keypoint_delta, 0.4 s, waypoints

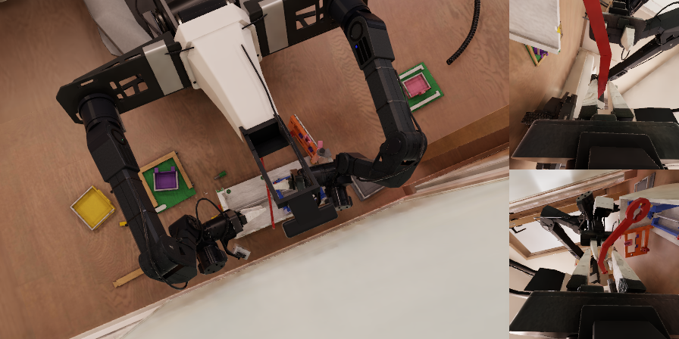R 13 1205 69, 90 7 42, -17 97 18, 33. L 48 1203 133, -98 -3 -19, 8 -95 -30, 13. Camera 1494, 0 99 15, 100 0 0

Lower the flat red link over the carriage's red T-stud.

R500500500501496499499504501 L508510493502493505501468495
